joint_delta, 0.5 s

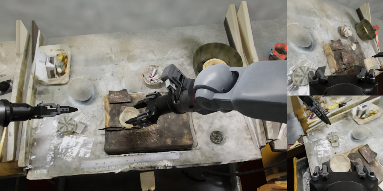R joints -123 -61 68 101 106 -7 -22, 473 47 160, 14 69 -71, 93 -34 -16, 53. L joints 115 22 -56 -94 -122 32 25, 497 237 152, 31 -70 -64, -25 -71 66, 77. Camera 147 -10 864, 48 2 -87, -2 -100 -4

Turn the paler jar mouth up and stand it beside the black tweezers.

R513356507511561330651458 L430621580391542457209501
